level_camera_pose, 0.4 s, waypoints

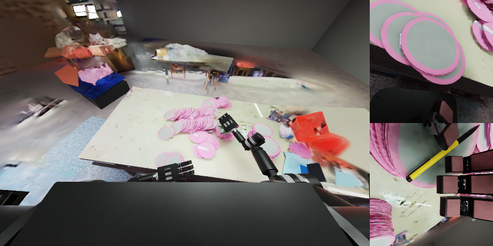R 399 803 643, -51 75 42, 44 -19 88, 10, tips -20 93 159, -32 112 142, -40 119 107, -36 139 83. L -59 868 196, 61 64 -48, -52 -14 -84, 117, tips -32 -93 163, 55 -218 212, 50 -243 185, 46 -260 152. Base. Camera 932, 0 76 65, 100 0 0
R600701411449575542544481588010t500500500i500500500m500500500r500500500 L485717299561564452448486416117t500500500i500500500m500500500r500500500 B500500500

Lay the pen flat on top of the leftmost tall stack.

R600701411449575542544481588032i498511511m499519516r499519515 L485717299561564452448486415117r501500500
